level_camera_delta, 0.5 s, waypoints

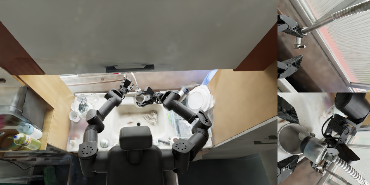R 7 1248 632, -72 62 31, 39 -1 92, 86. L -66 1316 839, 27 51 81, 85 27 -45, 56. Camera 1561, 1 88 48, 100 -1 0

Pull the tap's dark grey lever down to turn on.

R500500500500500500459 L505506511500499500478
